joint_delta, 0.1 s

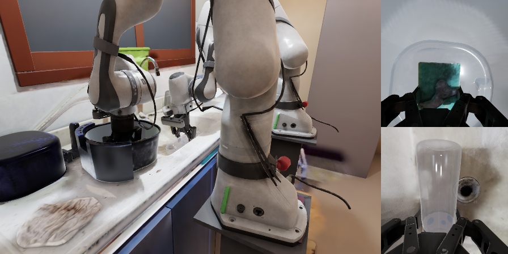R joints 15 35 9 -132 -39 159 -31, 421 -101 -78, 0 -14 -99, 100 0 0, 65. L joints 9 14 -9 -154 15 175 -7, 436 283 14, 12 -1 -99, -14 -99 0, 70. Camera -123 747 384, 48 -80 -35, -86 -51 -1

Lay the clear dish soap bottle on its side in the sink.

R500500500500500500501461 L499508501501501503498459
